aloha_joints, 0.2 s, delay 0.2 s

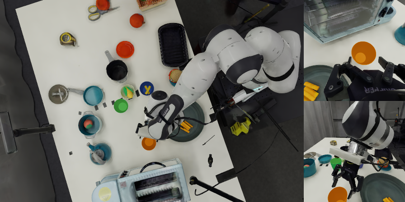R joints -26 43 37 -116 62 170 58, 632 144 67, 33 54 -78, 87 -50 2, 89. Camera 586 53 1369, -3 -8 -100, -95 32 0
[-0.457, 0.756, 0.654, -2.032, 1.074, 2.970, 1.018, 1.00]

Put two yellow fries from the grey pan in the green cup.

[-0.223, 0.382, 0.402, -2.333, 0.583, 2.864, 1.103, 1.00]
